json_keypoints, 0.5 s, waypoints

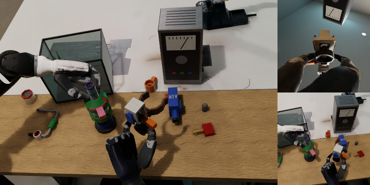R 381 -40 138, 77 -37 52, 45 89 -2, 31, tips -19 74 181, -21 130 190, -26 87 129, -44 91 126, -64 96 121. L 444 104 148, -58 -64 -50, 74 -67 -1, 23, tips 10 97 157, 9 151 162, 19 114 109, 37 109 105, 54 114 103. Camera 12 -189 710, 60 23 -76, 19 -97 -14
{"right": {"points": [289.3, 5.1, 75.6, 369.6, -62.8, 138.9, 392.7, -16.8, 137.9], "thumb": [-18.8, 73.9, 180.8], "index": [-20.8, 130.3, 189.7], "middle": [-26.3, 87.1, 128.5], "ring": [-43.8, 90.8, 126.4], "little": [-64.5, 96.0, 121.0]}, "left": {"points": [513.3, 181.1, 208.8, 459.5, 90.1, 148.2, 427.8, 118.6, 148.6], "thumb": [10.3, 97.1, 157.5], "index": [9.4, 151.5, 162.2], "middle": [19.4, 114.2, 109.3], "ring": [36.5, 109.3, 105.4], "little": [54.0, 113.6, 103.0]}}

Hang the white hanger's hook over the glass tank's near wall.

{"right": {"points": [289.5, 10.3, 76.9, 377.1, -42.7, 140.2, 385.9, -24.8, 139.9], "index": [-20.8, 130.1, 189.7]}, "left": {"points": [513.3, 181.3, 208.8, 451.1, 97.7, 148.3, 436.2, 111.1, 148.5], "thumb": [10.3, 97.0, 157.5], "ring": [36.5, 109.4, 105.2]}}
